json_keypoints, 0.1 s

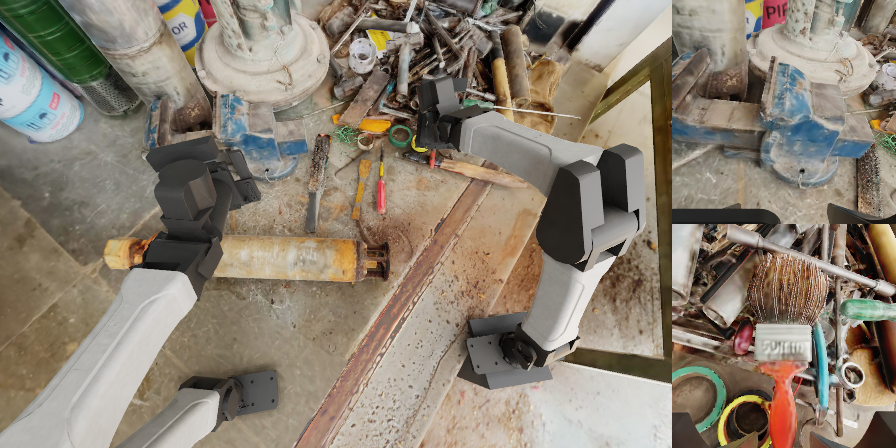R 519 -258 54, 61 -38 -69, -33 -92 22, 45. L 404 238 168, 90 0 -43, 5 -99 10, 74. Camera 98 70 663, 35 -5 -94, -14 -99 0
{"right": {"points": [445.6, -212.4, 136.9, 529.5, -228.2, 46.6, 508.5, -287.7, 60.6]}, "left": {"points": [295.7, 238.0, 219.2, 406.3, 191.3, 172.5, 401.8, 284.7, 163.0]}}

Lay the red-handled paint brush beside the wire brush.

{"right": {"points": [445.5, -212.4, 136.9, 529.1, -229.3, 46.9, 508.8, -286.7, 60.4]}, "left": {"points": [295.6, 238.1, 219.1, 406.2, 191.5, 172.4, 401.7, 284.6, 163.0]}}
